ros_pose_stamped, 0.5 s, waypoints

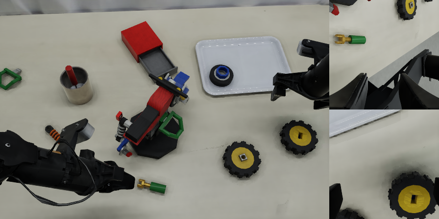R 350 -330 111, 12 5 -99, -21 -97 -8, 99. L 151 75 158, 0 -72 -70, -17 -69 71, 37. Camera -6 20 737, 47 -5 -88, -4 -100 4
right_pose: {position: {x: 0.3505, y: -0.3297, z: 0.1110}, orientation: {x: -0.992, y: 0.107, z: -0.057, w: 0.033}}
right_gripper: {position: 0.0989}
left_pose: {position: {x: 0.1510, y: 0.0746, z: 0.1582}, orientation: {x: 0.917, y: -0.077, z: 0.035, w: 0.389}}
left_gripper: {position: 0.0373}

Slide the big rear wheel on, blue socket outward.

right_pose: {position: {x: 0.2988, y: -0.3569, z: 0.0926}, orientation: {x: -0.960, y: 0.279, z: -0.011, w: 0.005}}
right_gripper: {position: 0.0995}
left_pose: {position: {x: 0.1511, y: 0.0747, z: 0.1582}, orientation: {x: 0.918, y: -0.076, z: 0.035, w: 0.389}}
left_gripper: {position: 0.0383}
